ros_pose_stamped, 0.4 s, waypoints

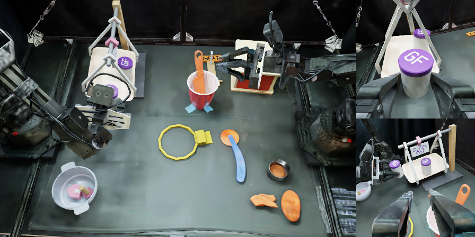R 89 -106 260, 25 96 -14, 94 -28 -20, 22. L 51 211 132, 93 0 -37, -7 -98 -18, 45. Camera -427 -3 812, 52 1 -85, 3 -100 0
right_pose: {position: {x: 0.0893, y: -0.1055, z: 0.2600}, orientation: {x: -0.642, y: -0.399, z: -0.475, w: 0.450}}
right_gripper: {position: 0.0220}
left_pose: {position: {x: 0.0515, y: 0.2115, z: 0.1322}, orientation: {x: -0.824, y: 0.082, z: -0.558, w: 0.056}}
left_gripper: {position: 0.0454}

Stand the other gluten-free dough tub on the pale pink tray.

right_pose: {position: {x: 0.0893, y: -0.1057, z: 0.2599}, orientation: {x: -0.643, y: -0.398, z: -0.475, w: 0.450}}
right_gripper: {position: 0.0223}
left_pose: {position: {x: 0.0956, y: 0.2148, z: 0.1283}, orientation: {x: -0.824, y: 0.083, z: -0.557, w: 0.058}}
left_gripper: {position: 0.0000}
